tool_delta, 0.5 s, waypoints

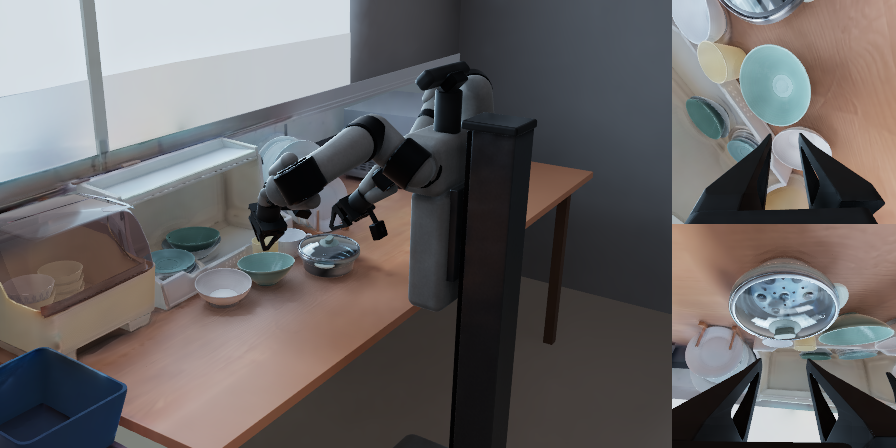R 8 712 1961, -53 73 43, -59 5 -80, 52. L -181 717 1833, -18 92 34, 42 39 -82, 33. Base. Camera 858, 0 34 94, 100 0 0

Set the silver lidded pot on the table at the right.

R499499499499500500501 L501501500501501500502 B499500500
